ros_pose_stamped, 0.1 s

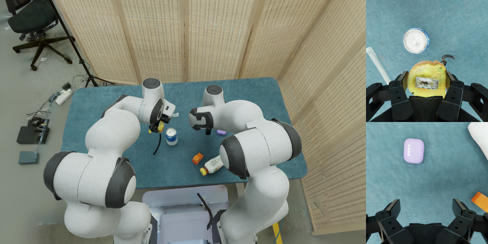R 492 -142 105, -1 0 -100, -100 9 1, 85. L 454 121 199, -1 2 -100, -93 36 2, 57. Camera -110 2 1204, 50 -1 -87, -2 -100 -1
right_pose: {position: {x: 0.4919, y: -0.1420, z: 0.1047}, orientation: {x: 0.674, y: -0.739, z: -0.002, w: 0.003}}
right_gripper: {position: 0.0850}
left_pose: {position: {x: 0.4543, y: 0.1210, z: 0.1986}, orientation: {x: 0.564, y: -0.826, z: -0.011, w: 0.001}}
left_gripper: {position: 0.0569}

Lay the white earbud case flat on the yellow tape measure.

right_pose: {position: {x: 0.5032, y: -0.1831, z: 0.0804}, orientation: {x: 0.662, y: -0.749, z: -0.002, w: 0.004}}
left_pose: {position: {x: 0.4641, y: 0.0780, z: 0.1843}, orientation: {x: 0.544, y: -0.839, z: -0.001, w: 0.000}}
left_gripper: {position: 0.0169}
